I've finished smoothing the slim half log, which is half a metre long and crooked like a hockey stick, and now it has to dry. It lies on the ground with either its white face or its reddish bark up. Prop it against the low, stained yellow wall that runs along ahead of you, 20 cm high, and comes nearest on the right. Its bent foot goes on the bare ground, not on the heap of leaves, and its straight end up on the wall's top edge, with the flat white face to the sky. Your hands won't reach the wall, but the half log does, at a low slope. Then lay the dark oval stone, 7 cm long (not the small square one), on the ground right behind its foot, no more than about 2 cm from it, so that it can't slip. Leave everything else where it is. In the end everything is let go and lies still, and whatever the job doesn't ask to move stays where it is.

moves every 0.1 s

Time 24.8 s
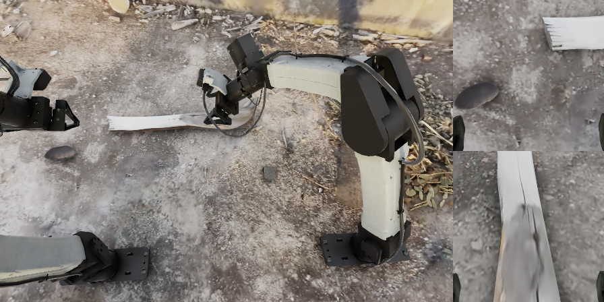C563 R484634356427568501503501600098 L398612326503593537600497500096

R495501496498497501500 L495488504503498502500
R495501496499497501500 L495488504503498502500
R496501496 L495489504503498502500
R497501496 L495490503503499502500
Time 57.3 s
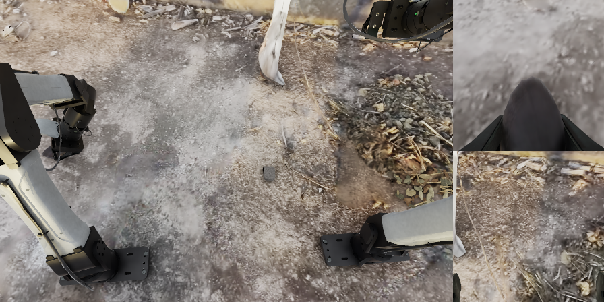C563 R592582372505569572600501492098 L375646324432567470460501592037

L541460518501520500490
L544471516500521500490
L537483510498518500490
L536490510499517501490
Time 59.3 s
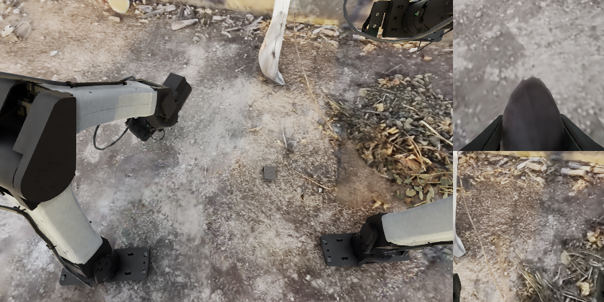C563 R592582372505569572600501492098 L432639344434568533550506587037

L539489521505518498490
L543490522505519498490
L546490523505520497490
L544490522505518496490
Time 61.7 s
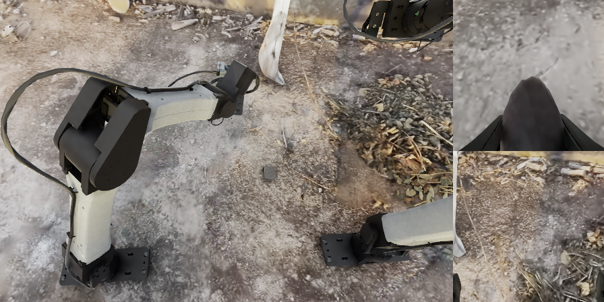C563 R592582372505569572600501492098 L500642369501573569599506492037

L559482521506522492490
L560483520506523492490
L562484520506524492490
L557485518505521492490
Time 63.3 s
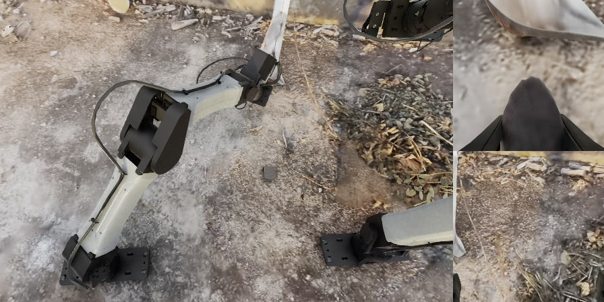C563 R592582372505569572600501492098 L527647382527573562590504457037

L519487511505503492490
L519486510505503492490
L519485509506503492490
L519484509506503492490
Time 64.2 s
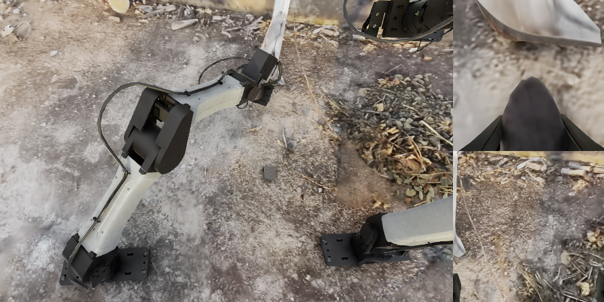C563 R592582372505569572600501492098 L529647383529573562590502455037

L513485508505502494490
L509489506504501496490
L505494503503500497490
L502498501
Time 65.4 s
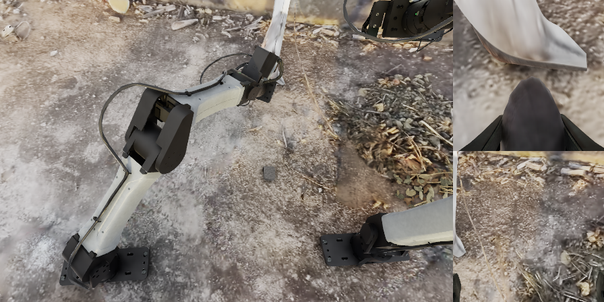C563 R592582372505569572600501492098 L531645385534568565589500454037

L500498499
L501499501
L502499502
L503502505
L505505508
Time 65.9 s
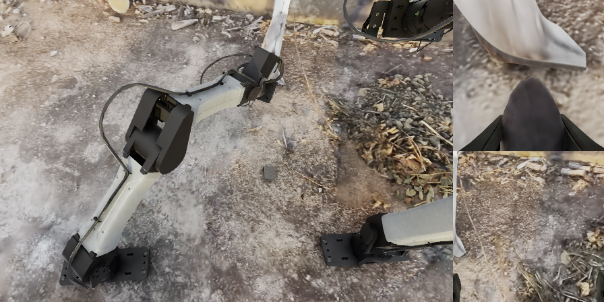C563 R592582372505569572600501492098 L532645385534568565589499454037

L506508509
L504511508
L502513506
L502510505
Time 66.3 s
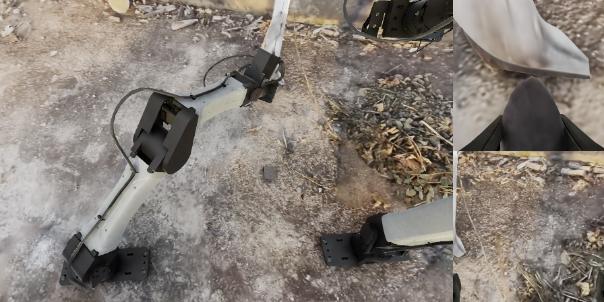C563 R592582372505569572600501492098 L534648387534568565589499454037

L501509505
L501508504
L500506504
L500505503
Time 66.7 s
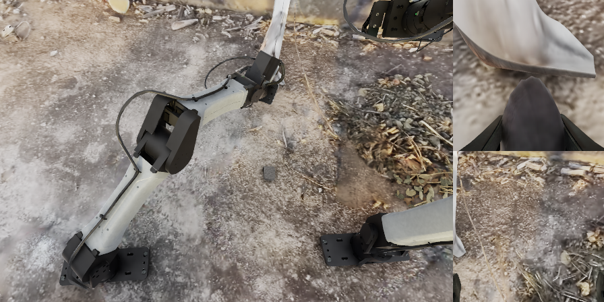C563 R592582372505569572600501492098 L534650388534568565589499454037

L499503503
L499502503
L499502503
L499502503
L499502503
L499502503
L499501503
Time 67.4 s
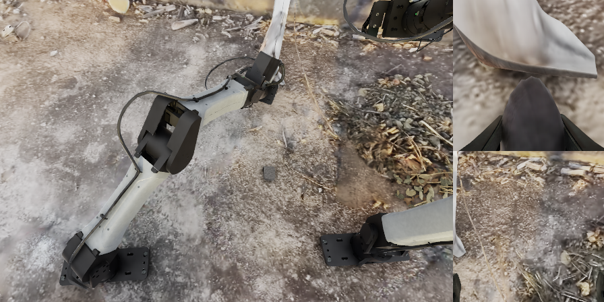C563 R592582372505569572600501492098 L534651388534568565589499454037

L499501502
hold
hold
hold
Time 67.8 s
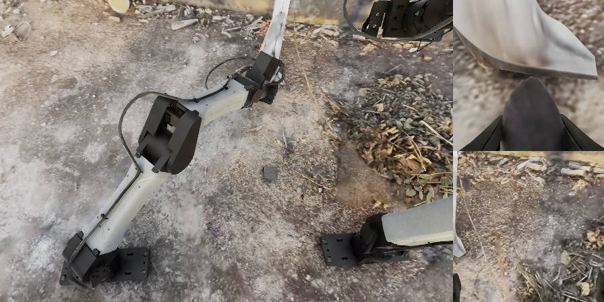C563 R592582372505569572600501492098 L534651388534568565589499454037

hold
hold
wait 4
L500499500500500500530
L500499500500500500530
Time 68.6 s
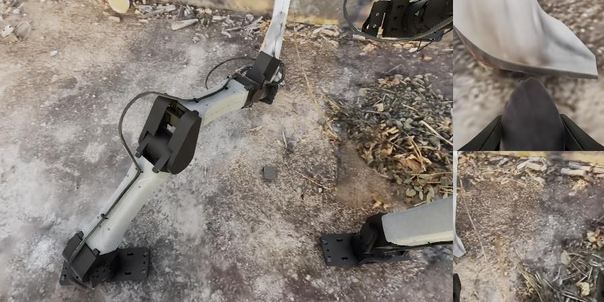C563 R592582372505569572600501492098 L535651389534568565589499454052

L500500500500500500527
L499502499
L499503499
L499503499
L499503499
L499502498
L499501498
L496493494
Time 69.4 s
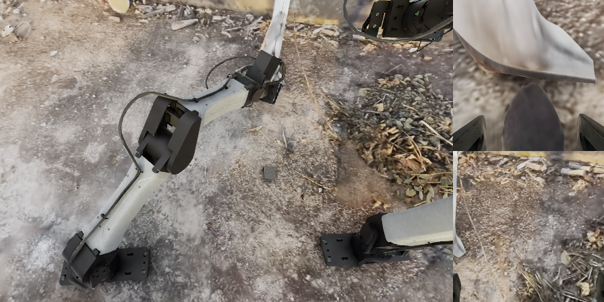C563 R592582372505569572600501492098 L535650389534568565589499454066

L494485490
L489465481
L488439477
L487422474503500498500
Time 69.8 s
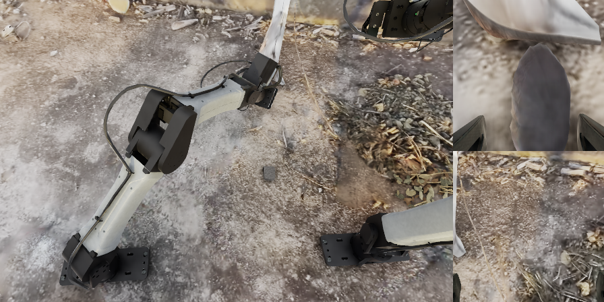C563 R592582372505569572600501492098 L530651383531572562589501454066

L495429484504500496500
L495433480504500497500
L494453479
L490466476
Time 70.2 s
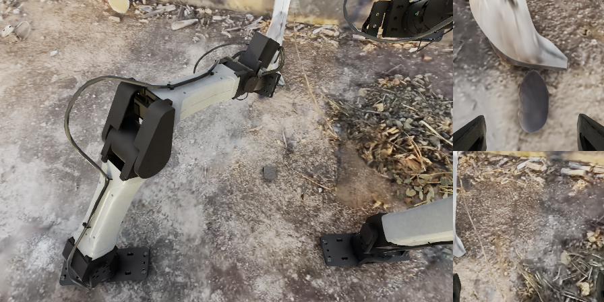C563 R592582372505569572600501492098 L529631379534568565589500454066

L492470481
L493473486
L495476490
L496479491
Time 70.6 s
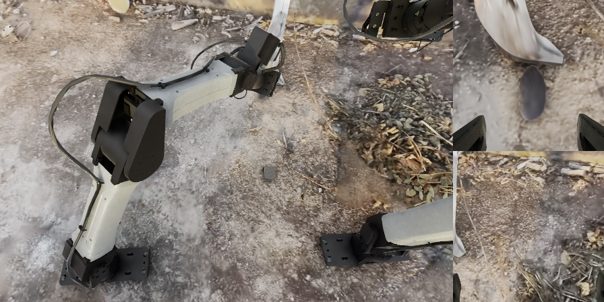C563 R592582372505569572600501492098 L527627376534569564589500454066

L497482492
L498482492
L498481493
L498481493
L498481493
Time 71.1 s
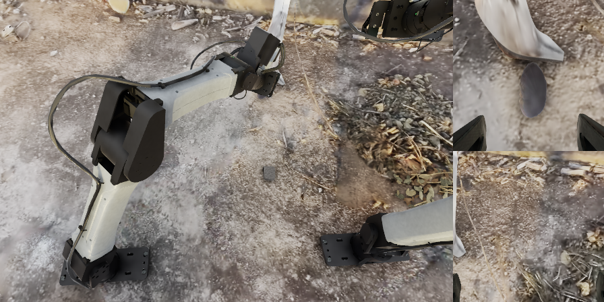C563 R592582372505569572600501492098 L527627375533570564589500454066

L498480493
L500481495
L500487498
L500498499
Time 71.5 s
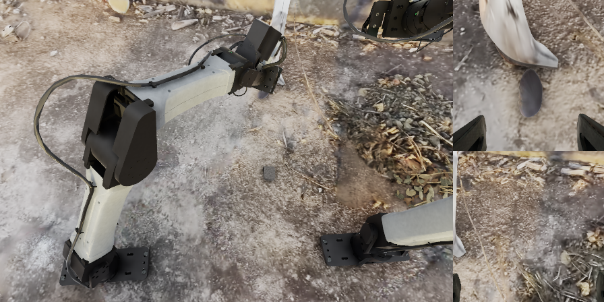C563 R592582372505569572600501492098 L527621374534568565589500454066

L499505500
L499506500
L499506500
L500505501
L500505501
L500505501
L500505501
L500504501
L500504501
L500504501
L500504501
L500504501
L500504501
L500504501
L500504501
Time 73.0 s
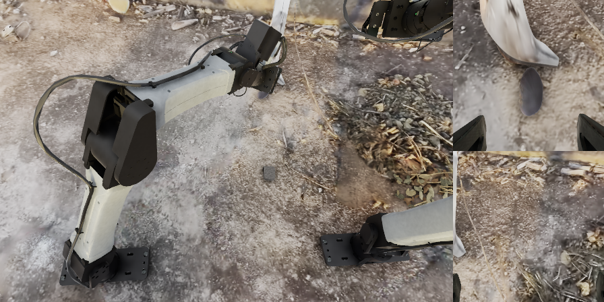C563 R592582372505569572600501492098 L527621374534568565589500454066

L501503500
hold
hold
hold
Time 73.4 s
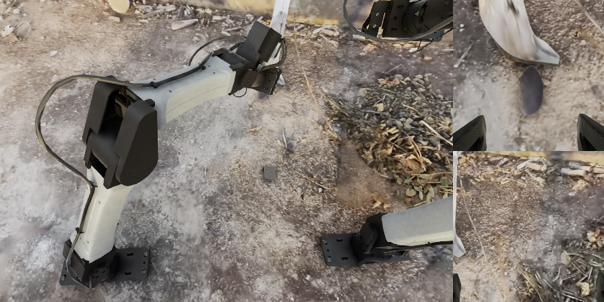C563 R592582372505569572600501492098 L527622374533569565589500454066

done
